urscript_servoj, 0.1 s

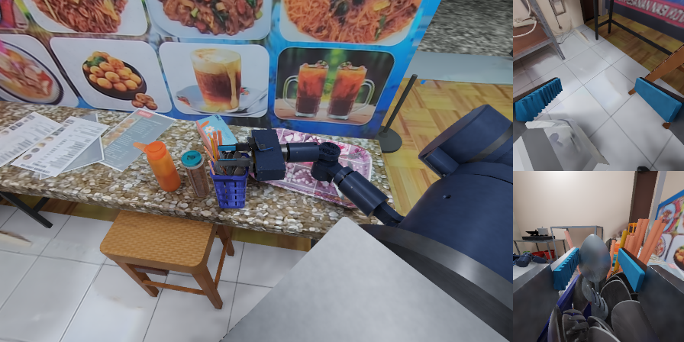R joints 107 -83 98 73 -81 64 -91, 538 -295 203, 58 81 7, 81 -58 -2, 48. L joints -81 -95 98 -77 28 22 -25, 580 421 -158, 75 1 -66, -1 -100 -3, 91. Torso joints 557. Base. Head -42 50. Camera 133 -55 682, 48 -43 -76, -67 -74 -1
servoj([1.8617, -1.4515, 1.7066, 1.2708, -1.4193, 1.1110, -1.5810]) # right
rq_move(122) # right
servoj([-1.4202, -1.6601, 1.7169, -1.3363, 0.4866, 0.3877, -0.4316]) # left
rq_move(2) # left
set_torso([0.557])
set_base([0.000, 0.000, 0.0000])
set_head([-0.7341, 0.8724])

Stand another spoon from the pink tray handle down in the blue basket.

servoj([1.8689, -1.4391, 1.6875, 1.3256, -1.4355, 1.0871, -1.5079]) # right
rq_move(125) # right
set_base([0.000, 0.000, -0.0001])
set_head([-0.7312, 0.8709])
